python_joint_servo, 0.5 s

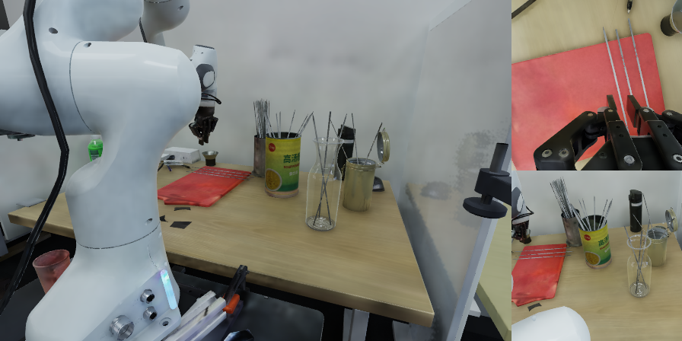R joints 34 26 -8 -109 21 150 107, 616 324 174, 18 25 -95, 98 -15 15, 20. Camera -218 -335 386, 85 43 -31, 45 -89 0
arm.servo_j([0.593, 0.460, -0.139, -1.908, 0.370, 2.616, 1.862])
arm.gripper.move(0.020)

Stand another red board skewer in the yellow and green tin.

arm.servo_j([0.652, 0.759, -0.170, -1.499, 0.214, 2.355, 1.939])
